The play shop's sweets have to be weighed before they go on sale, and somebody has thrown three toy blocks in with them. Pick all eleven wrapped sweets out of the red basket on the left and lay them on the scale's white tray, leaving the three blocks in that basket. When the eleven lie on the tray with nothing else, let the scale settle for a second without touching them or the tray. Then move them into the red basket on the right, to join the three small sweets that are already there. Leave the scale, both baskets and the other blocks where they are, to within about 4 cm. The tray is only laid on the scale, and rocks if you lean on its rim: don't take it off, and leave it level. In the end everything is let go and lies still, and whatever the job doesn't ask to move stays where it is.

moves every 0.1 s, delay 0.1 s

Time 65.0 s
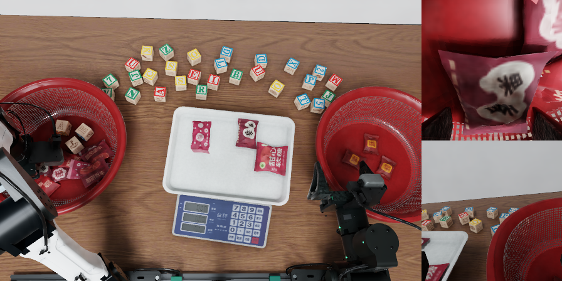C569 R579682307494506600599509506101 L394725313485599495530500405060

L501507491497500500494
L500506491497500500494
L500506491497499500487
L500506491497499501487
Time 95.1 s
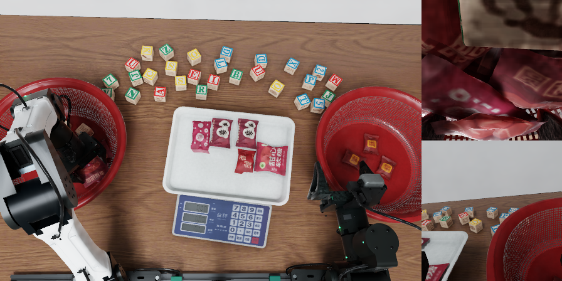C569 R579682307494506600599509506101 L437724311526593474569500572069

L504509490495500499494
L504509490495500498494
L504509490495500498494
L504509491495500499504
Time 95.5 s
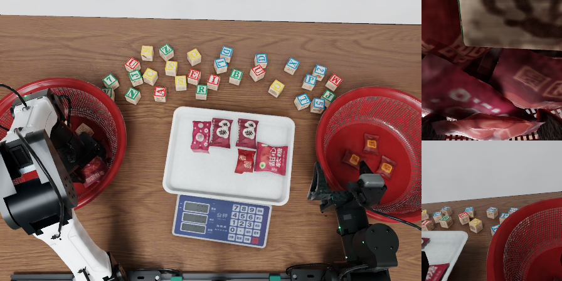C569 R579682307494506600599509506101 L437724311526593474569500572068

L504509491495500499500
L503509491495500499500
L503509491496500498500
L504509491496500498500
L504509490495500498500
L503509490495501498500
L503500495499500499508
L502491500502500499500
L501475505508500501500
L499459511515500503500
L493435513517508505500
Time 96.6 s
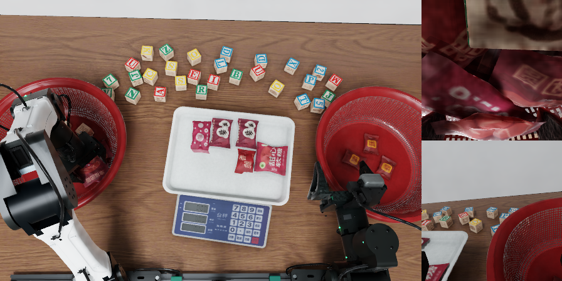C569 R579682307494506600599509506101 L437722312525594476569499572069

L489420512516516507500
L485416526518528511500
L484416537521537516500
L490432543519537516500
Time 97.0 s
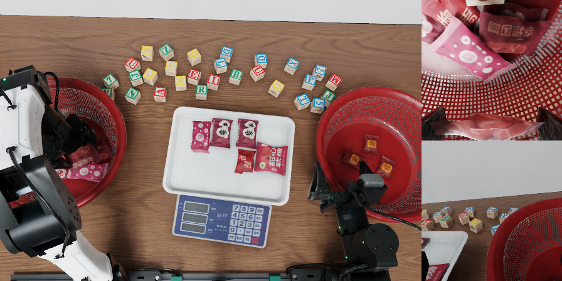C569 R579682307494506600599509506101 L435700317518597486579494560069

L495446542515533515500
L497466532509523511500
L497482523504516508500
L496492511501509505500
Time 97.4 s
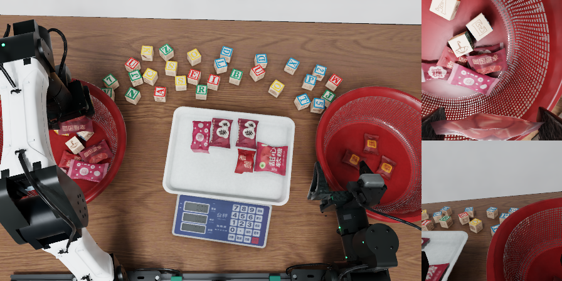C569 R579682307494506600599509506101 L435685330503600500594498533069

L496493505501505503500
L496491502502503503500
L497491501502503502500
L497492501502502502500
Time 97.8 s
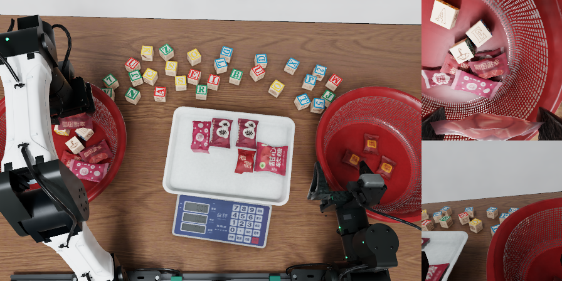C569 R579682307494506600599509506101 L434685332501600499596499529069

L497492501502502502500
L498492501
L498494500
L499496500
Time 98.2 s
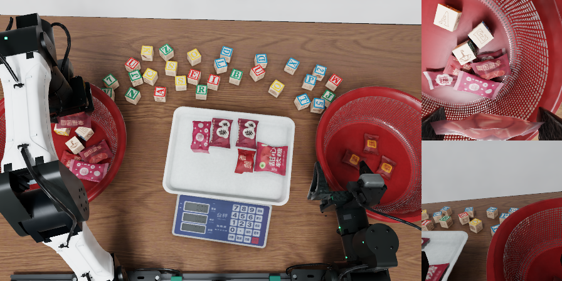C569 R579682307494506600599509506101 L434684333500600500596500528069

L500497500
L500497500
L500497500
L500498500
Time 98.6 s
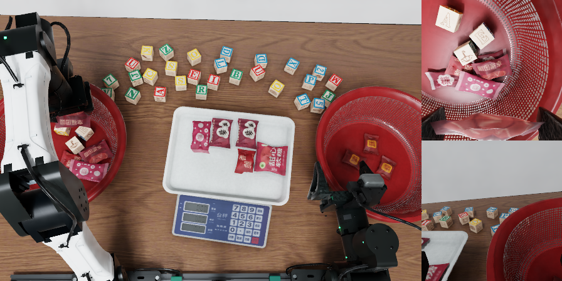C569 R579682307494506600599509506101 L433684333499600500596501527069

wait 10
L509499497500503500500
L517499494499505501500
L541501485497515502500
L559505477494523503500
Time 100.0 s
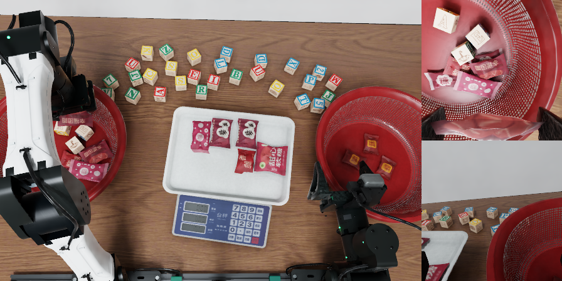C569 R579682307494506600599509506101 L437682332498600502597501523069

L573508472491533505500
L576509470490538506500
L575510468489543508500
L572510468489545509500
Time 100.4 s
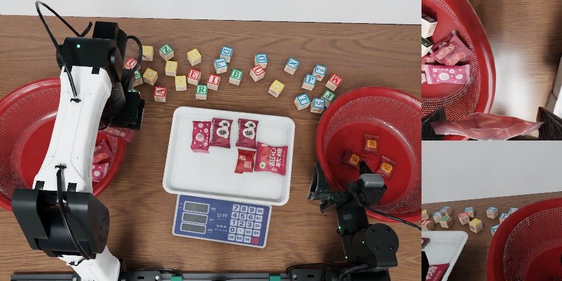C569 R579682307494506600599509506101 L463681325494600498599506486069

L570509470492546509500
L569510471494547509500
L570510472496547508500
L571510474498547507500
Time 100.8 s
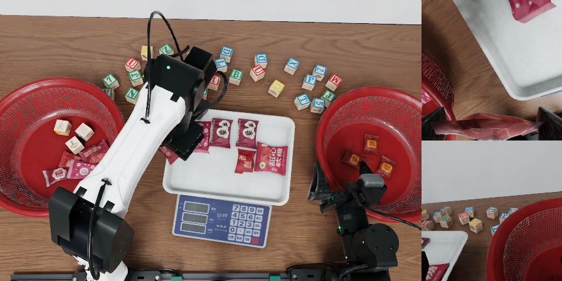C569 R579682307494506600599509506101 L490680314485599499577511438069

L573514477498544506500
L575518479498542507500
L564532483495536509500
L552544485492530512500
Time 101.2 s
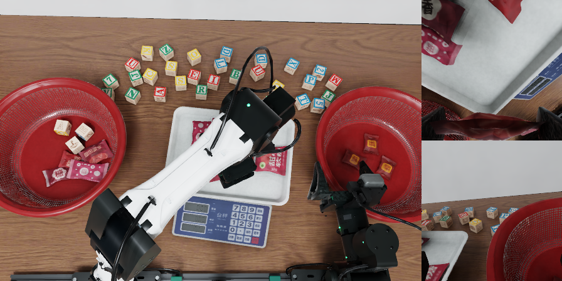C569 R579682307494506600599509506101 L516681305484598508538514409069

L529551493490520514500
L513552499490511514500
L502542501492506511500
L500532502494503509500
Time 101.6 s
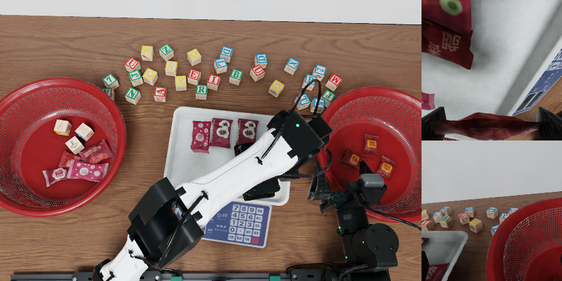C569 R579682307494506600599509506101 L527694301474597504516508402069

L500522502496502506500
L500518502497501505500
L499515502498501504514
L499513502498501504513
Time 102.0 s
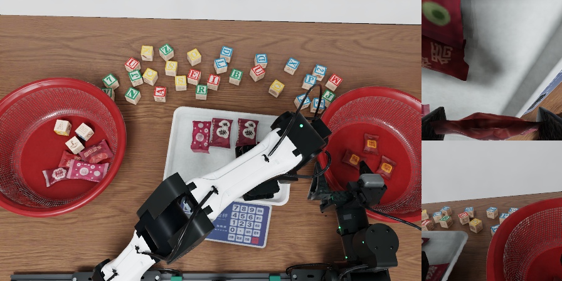C569 R579682307494506600599509506101 L527697301471596502515506401071

L499513501498500504508
L499513501498500504500
L499512500498500503500
L499508500
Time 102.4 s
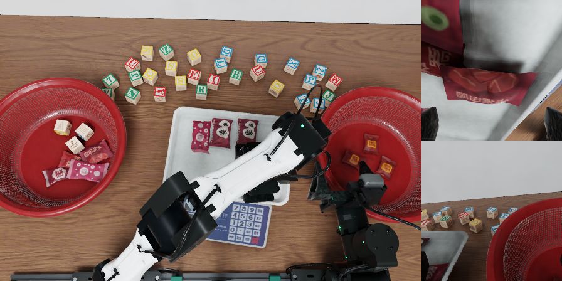C569 R579682307494506600599509506101 L527699302469595501514506401080

L499503500
L499503500
L499503500
L499502500
L499502499
L499502499
L499502499
L499502499
hold
L502493500502500498500
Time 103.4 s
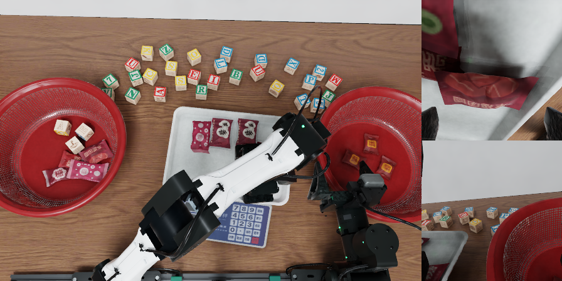C569 R579682307494506600599509506101 L526700302468595500514505401080

L505485500504500494500
L502465502508494489500
L497446503511488484500
L472448507508473486500
L448461513503460489500
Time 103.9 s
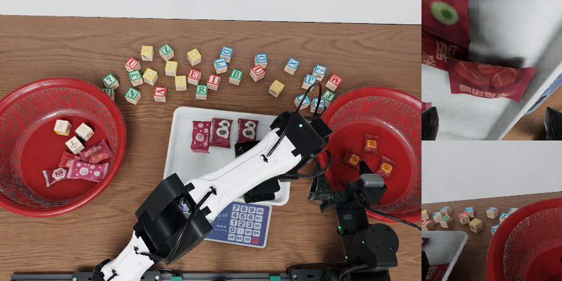C569 R579682307494506600599509506101 L526694302474597504519510402080

L434482514498451493500
L435495510496449494500
L445496504496450495496
L450493504497449495500
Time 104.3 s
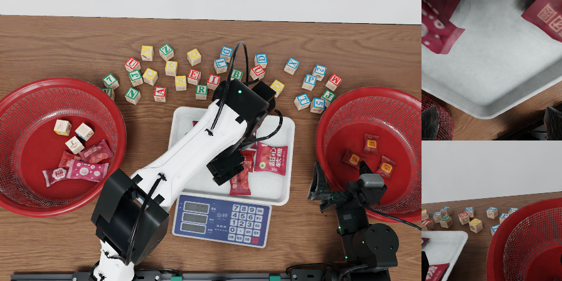C569 R579682307494506600599509506101 L504690308477597492562508422080

L453492507502449494500
L453493507505448493500
L454492507509448493500
L454492508510448494500
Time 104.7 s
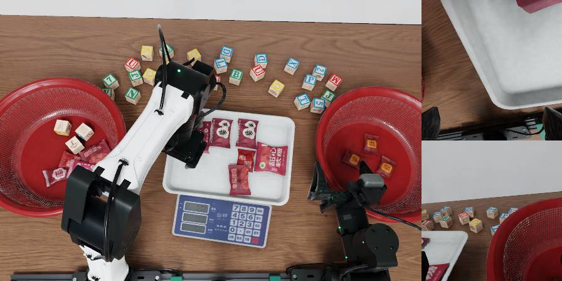C569 R579682307494506600599509506101 L485692312486597482593507465078

L454493508510448496495
L453494509509448497495
L450495509509448498500
L448495509510448499500
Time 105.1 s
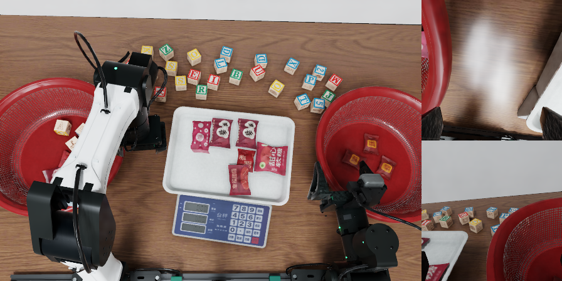C569 R579682307494506600599509506101 L467693315496599486598507518074

L444496506510449500500
L440496504510449501500
L444496501508456501495
L450496499507462502495
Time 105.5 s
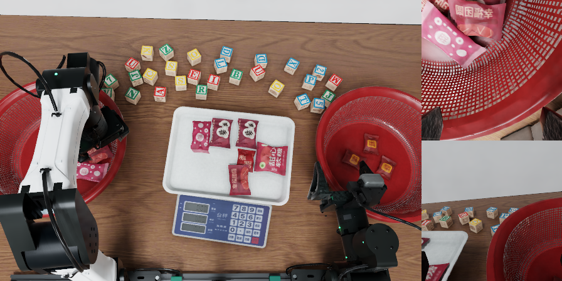C569 R579682307494506600599509506101 L447695318499600493575505566073

L466495499506474501500
L477494499505482501500
L489493500504490501500
L495493501503494500500
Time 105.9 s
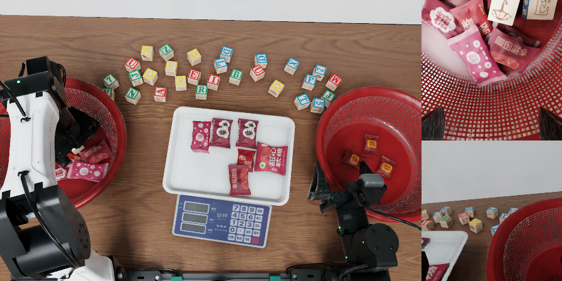C569 R579682307494506600599509506101 L435696317499600496555504584071

L498493501503497500500
L498493501503497500500
L498493501503497500500
L499493501503497500500
L499493501503498500500
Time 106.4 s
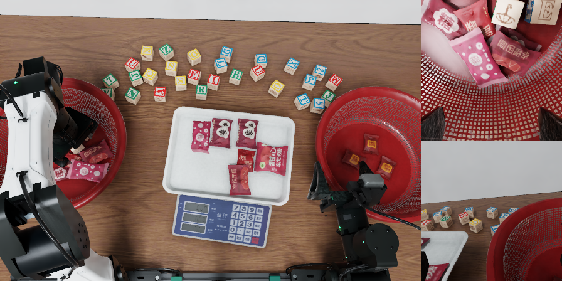C569 R579682307494506600599509506101 L434696317499600496552504585071

L500493501503499500500
L500494501
L500496501
L500498501
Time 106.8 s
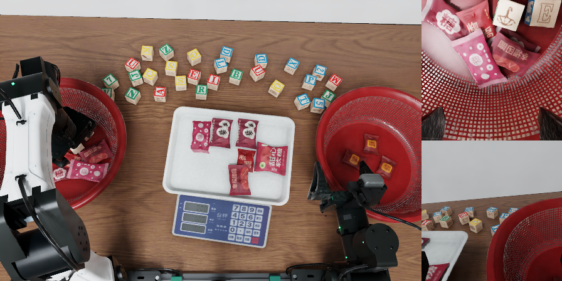C569 R579682307494506600599509506101 L434695317499600498551503586071

hold
hold
L498506499501498500494
L496511496502495500494
L491527485504485498489
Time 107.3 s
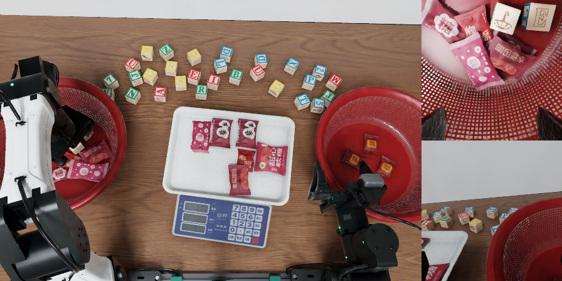C569 R579682307494506600599509506101 L433695318498600500550501586067

L486540478506476496491
L486549475507470494495
L490553477507469493500
L499548484503478494500
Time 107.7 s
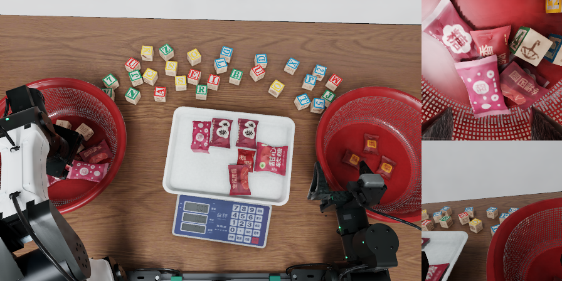C569 R579682307494506600599509506101 L427708314498599512528489595058

L504542490500486494500
L506530496498493496500
L506526495496496496500
L506524493495498496500
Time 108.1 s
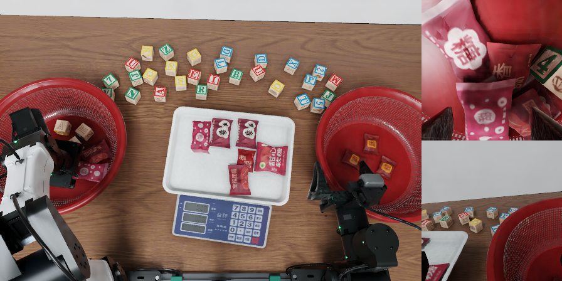C569 R579682307494506600599509506101 L426718313498598518512483598058

L506522494495500497500
L506521492494500497500
L506520491493500497500
L506517491493500497500
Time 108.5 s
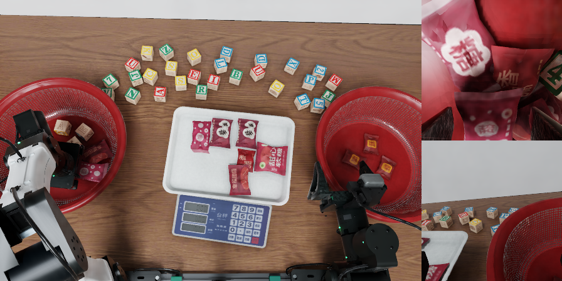C569 R579682307494506600599509506101 L426722313499599516511484598058

L506515492494501498500
L505512493495501498494
L505512493495501498494
L505512493495501498487
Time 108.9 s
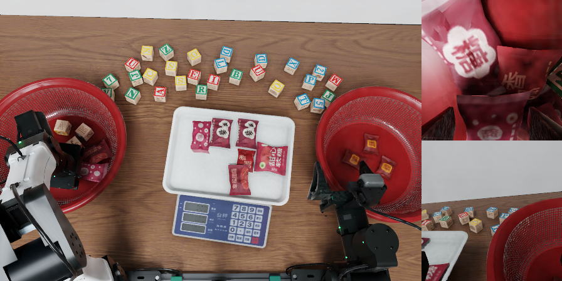C569 R579682307494506600599509506101 L426723313500599515510485598054

L505511493496501498487
L504509494497501499487
L504507494497501499487
L503507493496500499487
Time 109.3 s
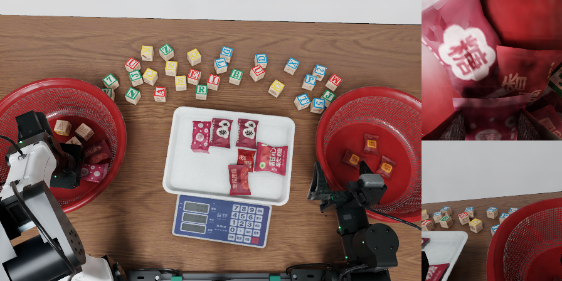C569 R579682307494506600599509506101 L426724313501599515510485598038

L503507492496500499487
L502506494497500499487
L502506495497500499487
L502505495498500499494
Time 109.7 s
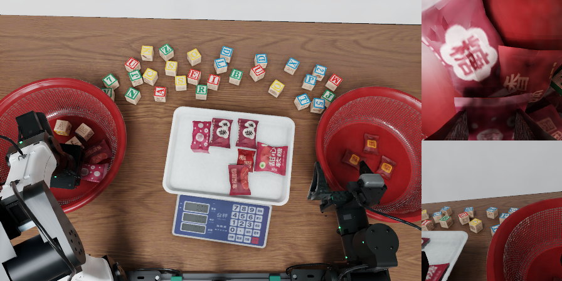C569 R579682307494506600599509506101 L426724313501599514510486598034

L502505495498500499494
L502505495498500499494
L503505495497500499504
L503505495
L502505496
L502505496
L502505496
L502505496
L502505496
L499496502501500501508
L497487508505501502500
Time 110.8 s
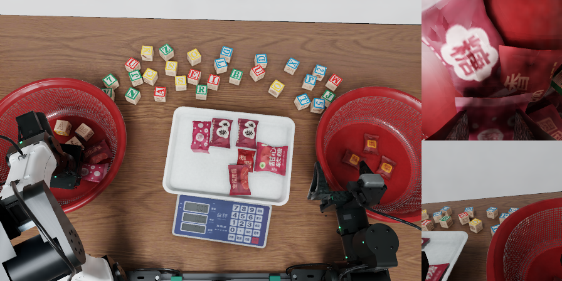C569 R579682307494506600599509506101 L426724312501599514510486598034

L495471512511501505500
L493456516516500507500
L492439516511510507500
L492430514503519505500
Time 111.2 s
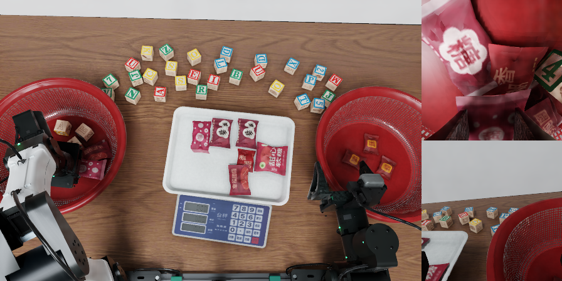C569 R579682307494506600599509506101 L426718313498598519511481598033

L492429521499531506500
L492430527499540507500
L500440527496545507500
L508447528494548507500
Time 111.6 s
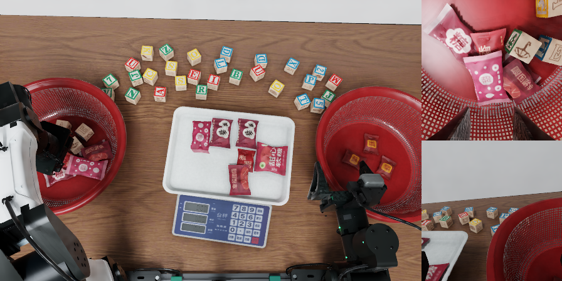C569 R579682307494506600599509506101 L426699315503599511537489592033

L514455530496544507500
L516461531497539507500
L513472525499528506500
L508480520501520506500
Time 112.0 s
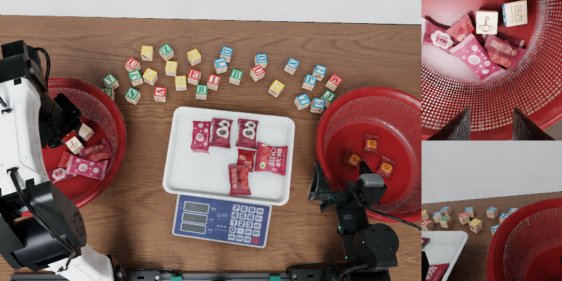C569 R579682307494506600599509506100 L433687322504600498573498569032

L501485512503511505500
L497487508504506504500
L496488506504503503500
L496488506504502503500
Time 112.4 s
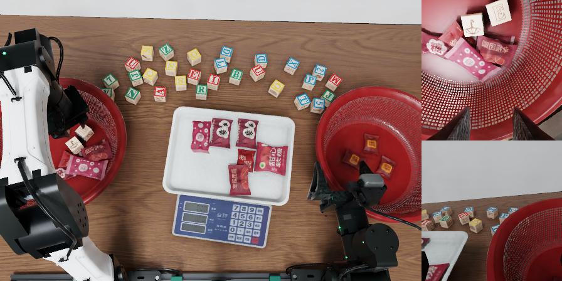C569 R579682307494506600599509506100 L435686325502600497580501560032

L497488506504502503500
L497488506504502503500
L498491505503502502500
L499494503
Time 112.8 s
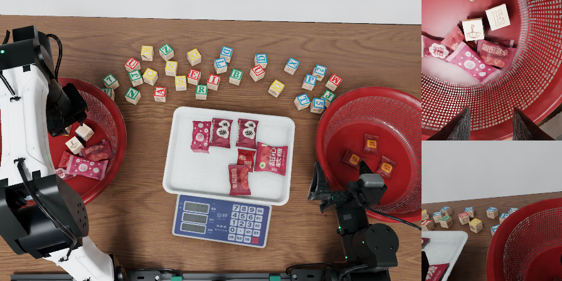C569 R579682307494506600599509506100 L434684326500600498581501559032

L500496501
L500498500
hold
hold
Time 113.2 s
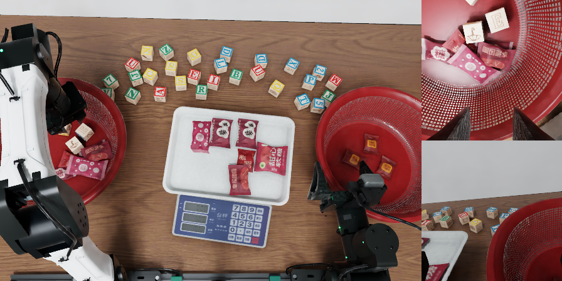C569 R579682307494506600599509506100 L434683326499600499581501558032

L496505497501506500522
L492511493501512500522
L485521485499526500512
L479528479499538500500
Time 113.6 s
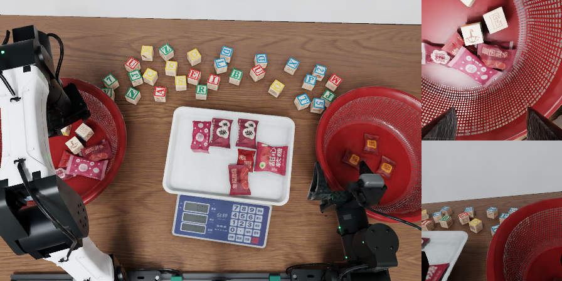C569 R579682307494506600599509506100 L433685326499600499586501551053

L477528477500546500500
L479526476500551500500
L481524478500554500500
L481524479500555500500
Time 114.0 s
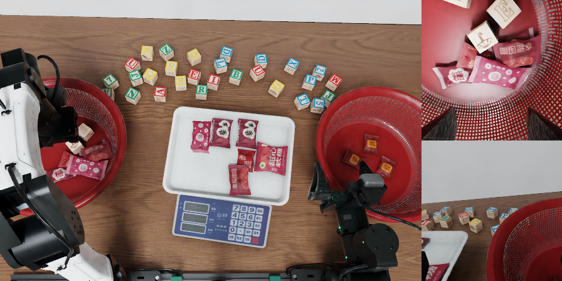C569 R579682307494506600599509506100 L426695320500600499599501512053

L482524479500555500500
L482525479500555499500
L482525478500555499500
L482526478500556499500
